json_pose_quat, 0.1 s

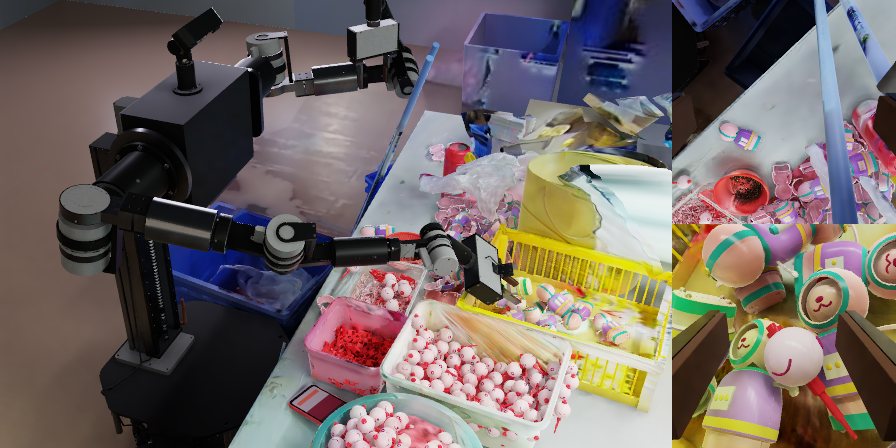R 822 9 106, 63 40 -67, 29 -92 -27, 44. L 306 495 360, 2 1 -100, 66 75 2, 74. Camera 921 -1469 1271, -29 77 -56, 94 35 0
{"right": {"position": [0.822, 0.009, 0.106], "rotation": [0.184, -0.910, -0.088, -0.361], "gripper": 0.044}, "left": {"position": [0.306, 0.495, 0.360], "rotation": [0.006, 0.355, 0.935, 0.010], "gripper": 0.074}}

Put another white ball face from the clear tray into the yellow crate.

{"right": {"position": [0.821, 0.006, 0.113], "rotation": [0.183, -0.909, -0.088, -0.363]}}
